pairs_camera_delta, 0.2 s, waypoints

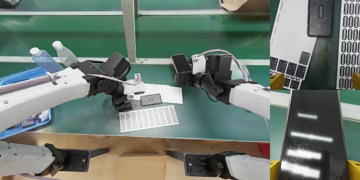R 251 -71 577, -14 -29 95, 98 -18 9, 77. L -30 29 529, 40 31 86, 20 89 -41, 85. Camera 579, -2 -41 -91

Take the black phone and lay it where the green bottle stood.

R: position x=+46 y=-9 z=+4 rotation rx=+1.1 ry=+10.5 rz=+19.8 grip=-41 | L: position x=+16 y=-3 z=+5 rotation rx=+0.0 ry=-4.2 rz=+1.4 grip=-3
